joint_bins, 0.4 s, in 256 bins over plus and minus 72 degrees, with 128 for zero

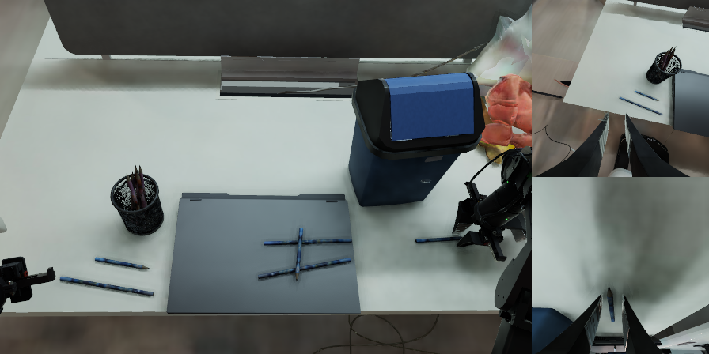R joints -20 146 131 -80 -14 65, 458 -407 14, -4 25 -97, -99 -11 1, 27. L joints 13 51 53 -48 0 0, 253 373 203, 66 16 -73, 26 -97 2, 24. Camera -4 -2 856, 57 0 -82, 5 -100 3

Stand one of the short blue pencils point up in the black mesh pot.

128 128 128 128 127 128 0 128 128 128 128 128 128 71
